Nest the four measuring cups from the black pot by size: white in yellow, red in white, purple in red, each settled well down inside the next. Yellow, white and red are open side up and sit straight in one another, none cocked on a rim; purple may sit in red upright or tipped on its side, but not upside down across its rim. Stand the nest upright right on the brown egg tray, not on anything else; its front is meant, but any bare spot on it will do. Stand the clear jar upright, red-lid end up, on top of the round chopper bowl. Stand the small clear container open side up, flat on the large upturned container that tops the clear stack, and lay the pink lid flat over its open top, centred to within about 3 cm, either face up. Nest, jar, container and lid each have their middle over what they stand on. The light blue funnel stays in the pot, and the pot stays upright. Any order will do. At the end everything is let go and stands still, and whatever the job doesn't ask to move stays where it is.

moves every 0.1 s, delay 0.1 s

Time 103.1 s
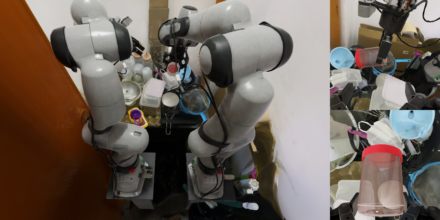C553 R507665454480598502597520490073e545558343 L470637461578558477495470405089e446564367

R482480507514452519490 L509490494503499493500
R483479506518453520490 L508490495503499493500
R484479506520455520490 L508490495503499493500
R485478505524457521490 L508490495503499493500
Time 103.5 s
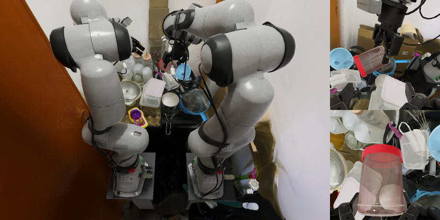C553 R504660454464593500586533540073e546558342 L470637461578558477494470405089e446564366

R485478504526458522490 L508490495503499493500
R486478502527460523490 L508491495503499493500
R488479500528461524490 L506493495503499495500
R490480500527465522490 L503495496502499497500
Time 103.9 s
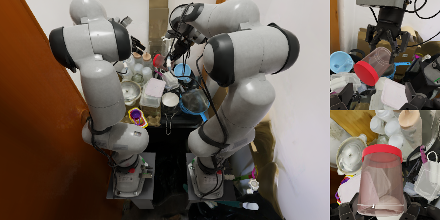C553 R500655454446584501552532579073e548558341 L471636460580555478494471405089e446564366

R491481501526468521490 L502496498502499497500
R492484503520476517490 L502497499
R493487506516483514490 L502498500
R494491509510491510490
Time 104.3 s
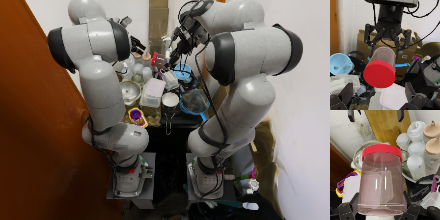C553 R498651451433574498518520596073e549558341 L472635460581555478493472404089e445563365

R495493512507496507490
R496495513505499506490
R496495513504500505490
R496495513504500505490
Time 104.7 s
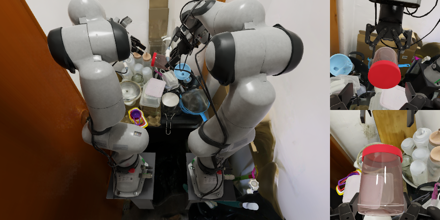C553 R498650451431572496512516598073e549558341 L472635460581554478493472404089e445563364

R496495513504500505490
R496495513504500505490
R496495513504500505490
R496495513504500505490
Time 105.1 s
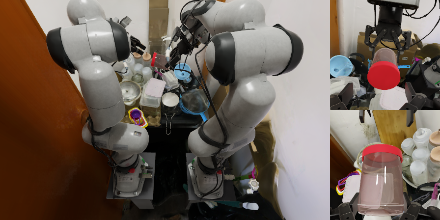C553 R497650451431572497512516598073e549558341 L472634459582553479493473404089e445563364

R498497513503500504490
R500499511502501503490
R500502509
R500503507
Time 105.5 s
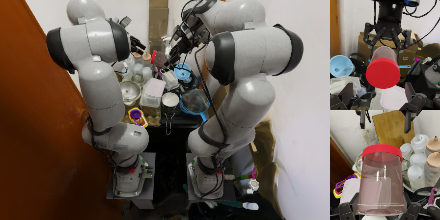C553 R497648452428570499511513598073e549558342 L472634459582553480494473404089e445563364

R500503506
R500503506
R500503506
R500503506
R500503505
R499503504
